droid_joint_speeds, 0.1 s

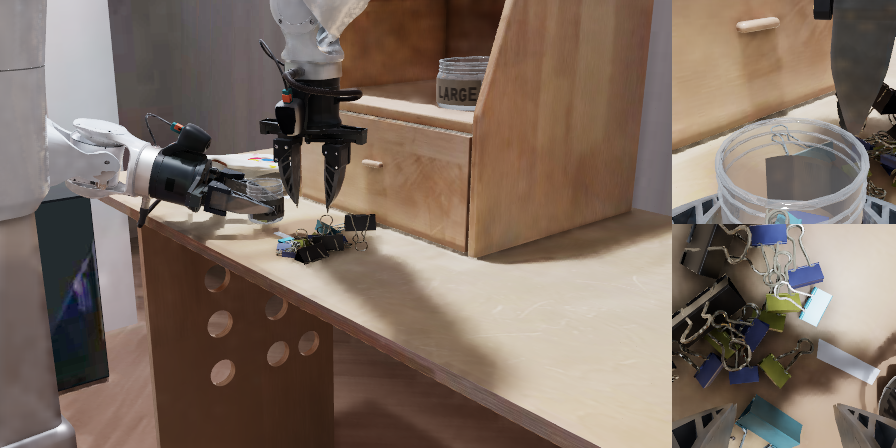R joints -2 -73 -24 -84 -26 -44 54, 406 -4 50, -1 0 -100, -45 89 0, 45. L joints 112 -74 -85 -99 -4 -3 -36, 381 73 35, 69 -68 -26, -70 -71 0, 50. Camera -197 -792 323, 61 74 -29, 77 -64 -1

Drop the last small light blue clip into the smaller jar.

[-0.10, 0.08, 0.12, -0.11, -1.25, -0.91, -0.84, 0.49, 0.00, 0.00, 0.00, 0.00, 0.00, 0.00, 0.00, 0.90]
